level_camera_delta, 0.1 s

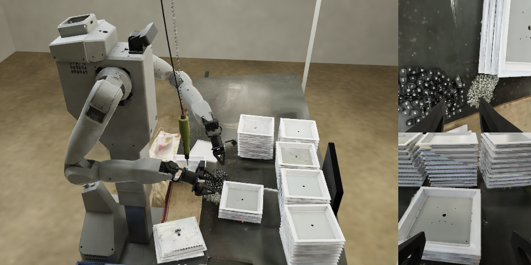R 65 1140 1238, 94 34 -8, -9 1 -100, 89. L 123 1217 1499, 28 84 -47, -12 -45 -88, 35. Camera 1349, 0 56 83, 100 0 0

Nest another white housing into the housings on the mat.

R501498500 L527490471500502499501
